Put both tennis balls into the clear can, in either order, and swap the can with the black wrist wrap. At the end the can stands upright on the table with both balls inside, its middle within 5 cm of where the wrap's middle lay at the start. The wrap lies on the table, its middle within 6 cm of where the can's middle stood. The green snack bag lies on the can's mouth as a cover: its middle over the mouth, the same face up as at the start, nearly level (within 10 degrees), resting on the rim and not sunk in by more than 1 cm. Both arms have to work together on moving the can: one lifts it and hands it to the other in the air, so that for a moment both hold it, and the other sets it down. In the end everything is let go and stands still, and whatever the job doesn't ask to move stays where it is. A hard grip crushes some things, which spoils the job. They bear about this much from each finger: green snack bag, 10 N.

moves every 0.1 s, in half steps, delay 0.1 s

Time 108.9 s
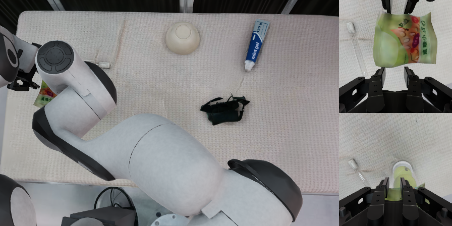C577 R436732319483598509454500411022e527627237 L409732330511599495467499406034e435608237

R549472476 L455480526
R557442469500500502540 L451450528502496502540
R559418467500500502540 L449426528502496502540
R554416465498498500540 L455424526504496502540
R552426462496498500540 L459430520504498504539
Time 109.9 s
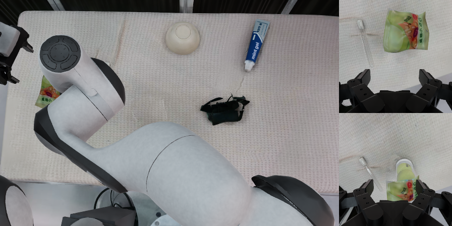C577 R441719317482598512453502412085e534620231 L404720334514599495468499405084e434607236

R529500475 L474492501502498506500
R525498477 L476492501502498506500
R519496481 L484494503
R513498487 L492496502
R506500494
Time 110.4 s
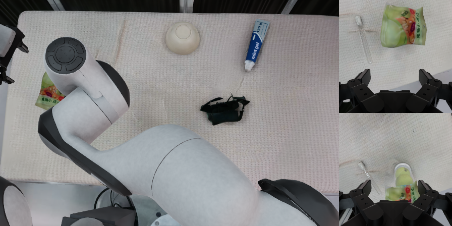C577 R445718314482598509453500412085e535618230 L401719334512599495468499405084e434607235

hold
R496504502 L502502502
R494504504 L502504502
R494502504 L504504500
R496502504 L504504500
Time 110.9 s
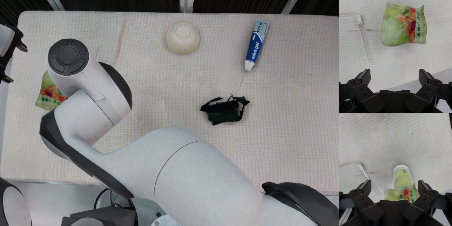C577 R445718314482598509454500411085e536618229 L400718334511599496468500405084e434607235

R496502506 L504504500
R496502506 L504504500
R496502506 L504502500
R494502504 L504502500
R494502504
